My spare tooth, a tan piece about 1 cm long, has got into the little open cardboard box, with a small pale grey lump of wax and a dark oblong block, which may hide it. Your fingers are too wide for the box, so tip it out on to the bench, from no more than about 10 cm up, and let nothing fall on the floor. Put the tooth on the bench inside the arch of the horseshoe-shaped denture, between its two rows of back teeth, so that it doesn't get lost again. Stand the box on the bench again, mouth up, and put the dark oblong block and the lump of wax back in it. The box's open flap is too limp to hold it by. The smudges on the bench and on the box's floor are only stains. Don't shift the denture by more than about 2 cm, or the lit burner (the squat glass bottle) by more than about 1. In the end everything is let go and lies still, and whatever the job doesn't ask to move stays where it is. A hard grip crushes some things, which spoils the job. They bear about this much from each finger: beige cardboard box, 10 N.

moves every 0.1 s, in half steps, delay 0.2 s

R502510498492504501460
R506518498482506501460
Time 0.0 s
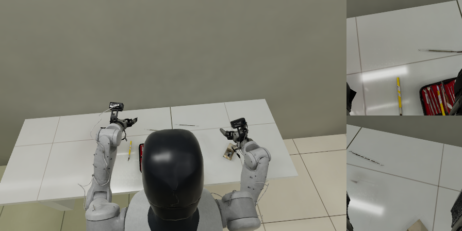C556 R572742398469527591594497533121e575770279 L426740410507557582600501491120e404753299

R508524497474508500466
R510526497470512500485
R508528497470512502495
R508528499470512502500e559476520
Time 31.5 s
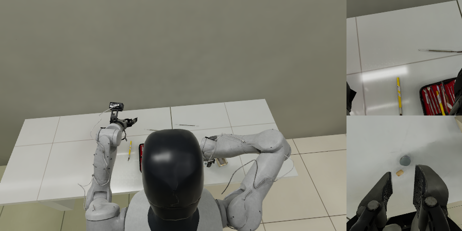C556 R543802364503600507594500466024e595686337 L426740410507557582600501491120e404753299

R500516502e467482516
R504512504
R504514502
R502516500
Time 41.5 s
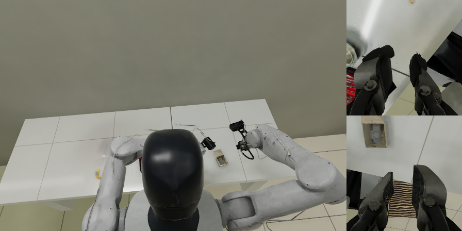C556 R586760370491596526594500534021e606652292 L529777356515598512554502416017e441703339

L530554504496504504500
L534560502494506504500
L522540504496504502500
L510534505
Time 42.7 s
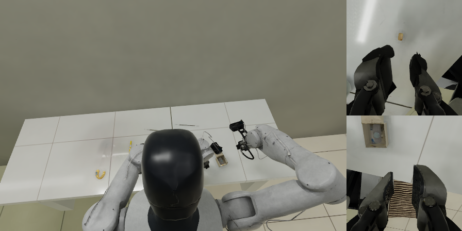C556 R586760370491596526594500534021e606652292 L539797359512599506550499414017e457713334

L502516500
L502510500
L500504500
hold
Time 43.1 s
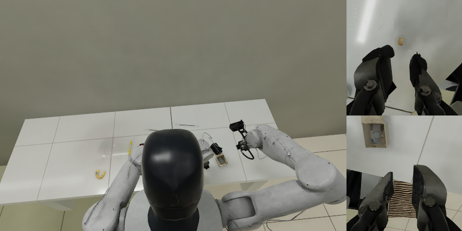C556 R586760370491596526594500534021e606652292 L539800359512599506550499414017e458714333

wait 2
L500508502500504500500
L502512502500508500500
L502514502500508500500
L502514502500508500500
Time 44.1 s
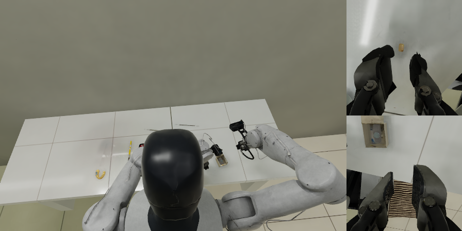C556 R586760370491596526594500534021e606652292 L540803359513599505544499410017e460716332

L500514502502508500500
L502514500500508500500e505520492
L502514502500508500500e507520490
L506512496496506500500
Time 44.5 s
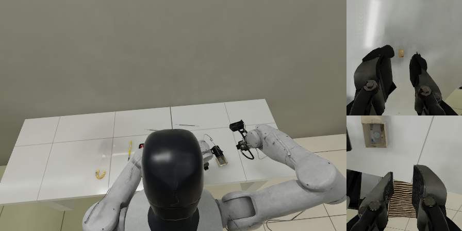C556 R586760370491596526594500534021e606652292 L540806360513599506538500408017e461717332

L504508498
L500508500
L500508500
L500508500
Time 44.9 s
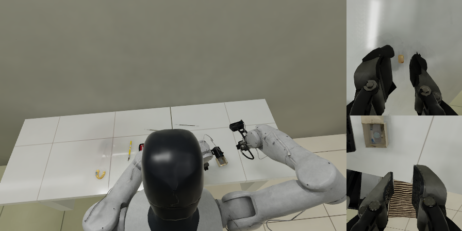C556 R586760370491596526594500534021e606652292 L540808360513599504535499406017e462719330

L502508500
L500508500
L500500500
hold
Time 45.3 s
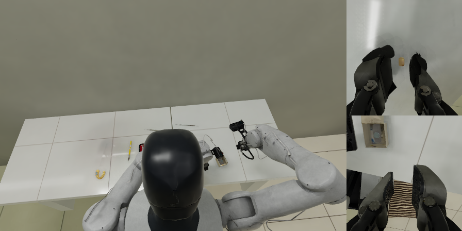C556 R586760370491596526594500534021e606652292 L541809360513599504535499406017e463720330

L500498500
hold
L500500500500500500482
L500500500500500500482
L500498500500500500493
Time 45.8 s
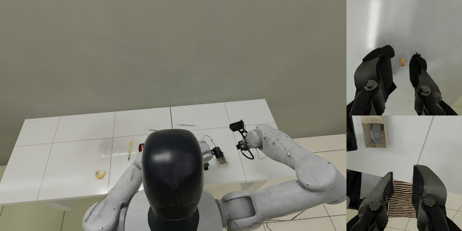C556 R586760370491596526594500534021e606652292 L541809360513599504535499406012e463720330

L500498500500500500495
L500500500500500500495
L500500500500500500495
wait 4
L494472498
L490444497
L472418496500496500495
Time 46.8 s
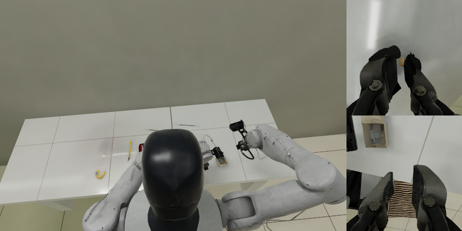C556 R586760370491596526594500534021e606652292 L540808360513599504534500406005e462719330

L455406491498492500495
L433408489498488500495
L423418486498486502495
L415426486496486504495
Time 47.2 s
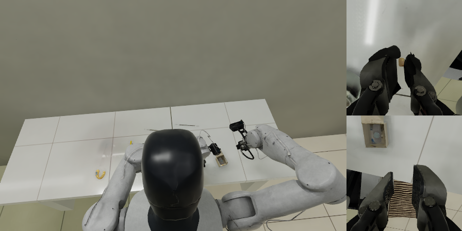C556 R586760370491596526594500534021e606652292 L532792358512599504539499408005e451712336

L415428486496486502495
L423444488498486502495
L432458491498488502495e436446501
L434466491496490502495e442442498
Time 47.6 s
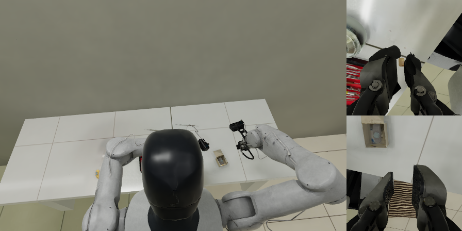C556 R586760370491596526594500534021e606652292 L515778355509600502549497413005e433704339

L454478503502494502495
L454486501500490502495
L440488496496486504495
L426484499496482504495e445460486
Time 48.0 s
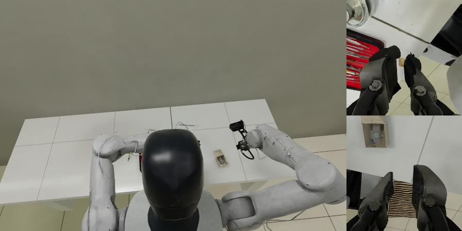C556 R586760370491596526594500534021e606652292 L504773354508600501555496417005e422695339

L454488497498488502495e467456490
L450494504500490504495
L438500499496486504495
L424500500496482504495
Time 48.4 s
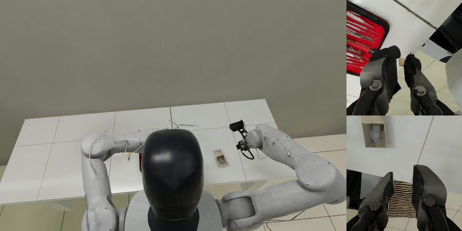C556 R586760370491596526594500534021e606652292 L492770353506600499563495422005e413690336

L452500498498490504495e469476484
L452502498496490504495e471474484
L438502501496486504495
L424504500496482504495
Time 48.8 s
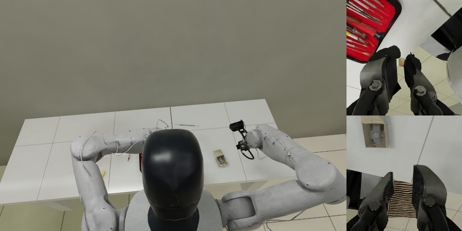C556 R586760370491596526594500534021e606652292 L481771353504600496570495429005e405688333

L452502498498490502495
L452502498498490502495
L438504499496486504495e466480473
L426506501496482504495e460478469
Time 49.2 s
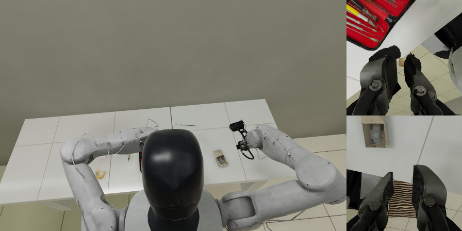C556 R586760370491596526594500534021e606652292 L469771354503600495576495436005e397686328

L452502500498490504495
L452504498498490502495
L440506500496486502495
L426510501496482504495
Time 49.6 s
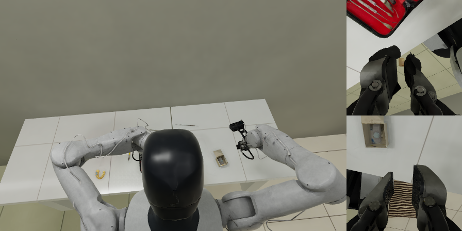C556 R586760370491596526594500534021e606652292 L457772354501600492582495443005e390683323

L452506500498490504495
L452508500498490502495e483488481
L440510502496488502495e478488474
L426512503496484504495
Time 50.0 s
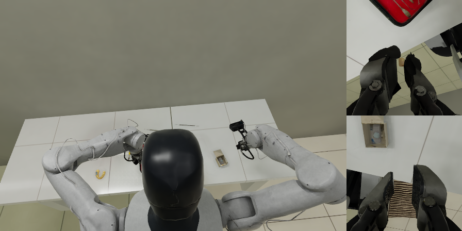C556 R586760370491596526594500534021e606652292 L446774353500599490587495451005e384684318

L452508502498490504495
L452510502498490504495
L440514504498488502495
L426518503496486502495
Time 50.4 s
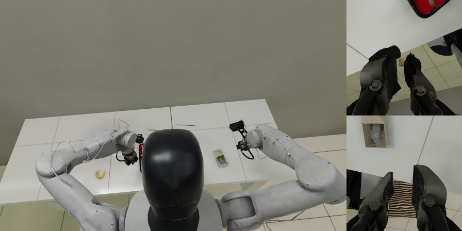C556 R586760370491596526594500534021e606652292 L434776354499599487591496459005e380683313

L452512500498490502495
L452514500498490504495e493494487
L440518502498488504495e491494485
L428520503496486504495
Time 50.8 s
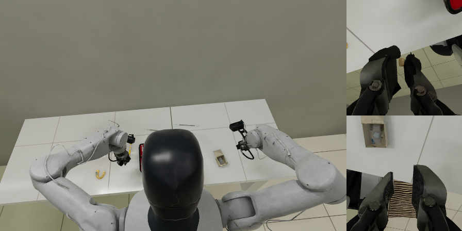C556 R586760370491596526594500534021e606652292 L423779354499599486594496466005e376684308

L454512503498492502495
L452514502498492502495
L440520502498488502495
L426524501496484504495
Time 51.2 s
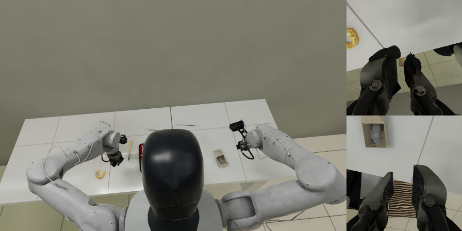C556 R586760370491596526594500534021e606652292 L412782355498599484596497472005e374684306

L452516500498490502495
L452516500498492502495
L440520502496490502495
L432524501496486504495
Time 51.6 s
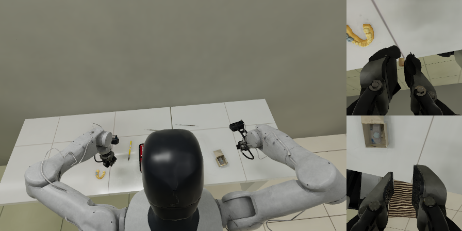C556 R586760370491596526594500534021e606652292 L400786355498598482598498480005e373686303

L454518501498490504495
L466520498
L468522498e504498504
L468522496498496500495e504498506
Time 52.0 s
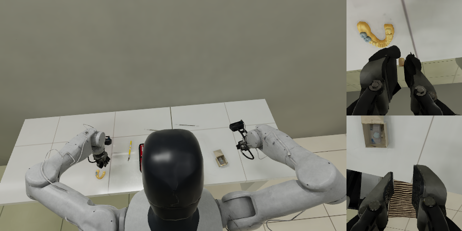C556 R586760370491596526594500534021e606652292 L390790355498598480599499486005e372687303

L474516500
L482514501
L486512499
L488510499
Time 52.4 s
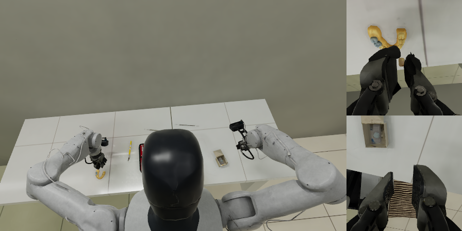C556 R586760370491596526594500534021e606652292 L384794355498598479599499487005e373688303

L488508499
L488508499
L486510501
L490508499500498502495
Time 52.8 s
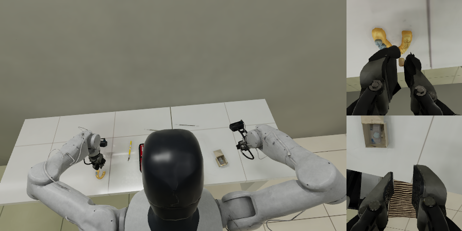C556 R586760370491596526594500534021e606652292 L382795355498598479599499487005e372689304

L496504500
hold
hold
hold
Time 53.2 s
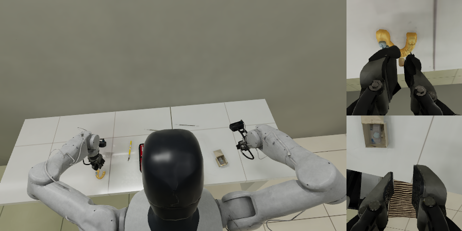C556 R586760370491596526594500534021e606652292 L381796355498598479599500488005e373689304

hold
L496508498494500502495
L494516496488498501495
L495526492480496501495
L491530491476496502495
L494522498486498503495
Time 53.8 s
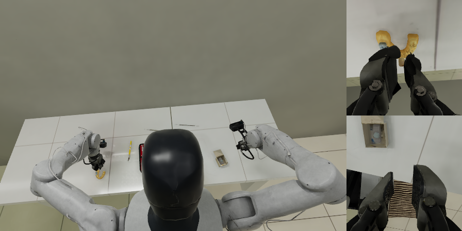C556 R586760370491596526594500534021e606652292 L380799354498596473599500489005e375691307

L498518498
L500518494498500500495
L500518494e511504513
L500514494498500498495e511500513
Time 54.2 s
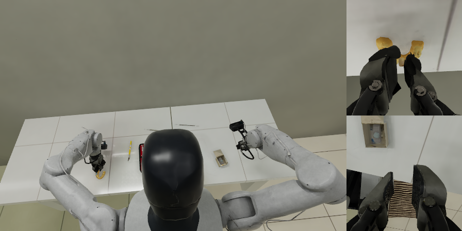C556 R586760370491596526594500534021e606652292 L379803353496594465600500491005e379695313

L496510494
L496512496498500500495
L498514496
L500512496
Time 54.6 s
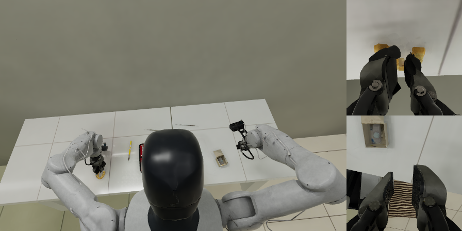C556 R586760370491596526594500534021e606652292 L379806351497593464600500491005e380695315

L500506498
hold
hold
hold
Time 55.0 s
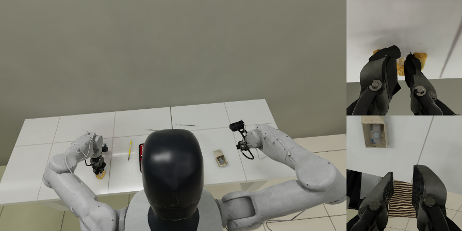C556 R586760370491596526594500534021e606652292 L379808351497593463600500491005e381696316

hold
hold
hold
L500500500498500500514
L500500500498500500506
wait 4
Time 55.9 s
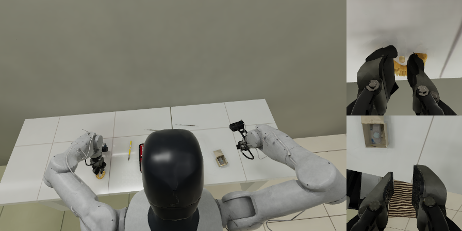C556 R586760370491596526594500534021e606652292 L379808351497593462600499491011e381696316

hold
L502480506
L503462512502500500500
L503444516514498499500
L503434512524498498500
L503430510528500498500
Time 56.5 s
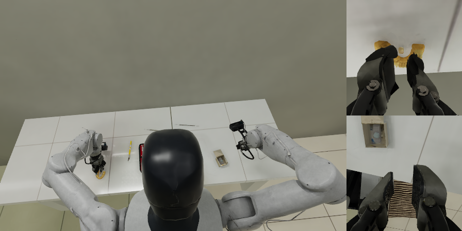C556 R586760370491596526594500534021e606652292 L379803352497593464600499491011e380694314

L507430511530502498500
L506456506518500497500
L504484502506500498500
hold
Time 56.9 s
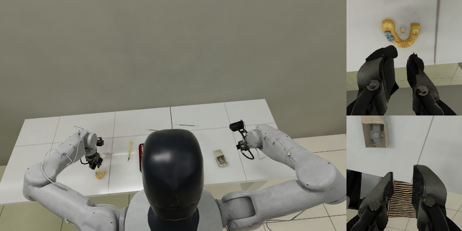C556 R586760370491596526594500534021e606652292 L379791354498598481600500491011e372685302

hold
hold
hold
hold
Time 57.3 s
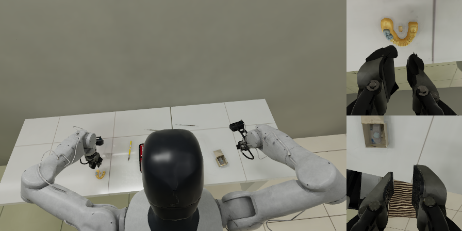C556 R586760370491596526594500534021e606652292 L380789355499598483600500491011e371684300

hold
hold
hold
hold
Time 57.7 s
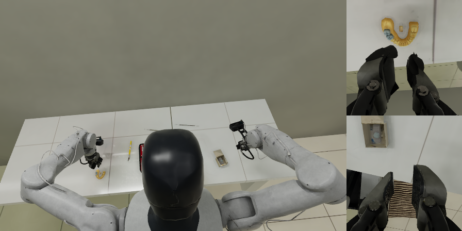C556 R586760370491596526594500534021e606652292 L380789355498598483600500491011e371684300

hold
hold
hold
hold
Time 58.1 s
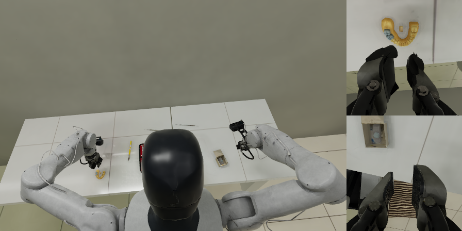C556 R586760370491596526594500534021e606652292 L380789355498598483600500491011e371684300

hold
hold
hold
hold
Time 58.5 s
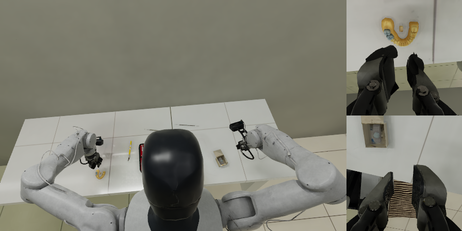C556 R586760370491596526594500534021e606652292 L380789355498598483600500491011e371684300

done
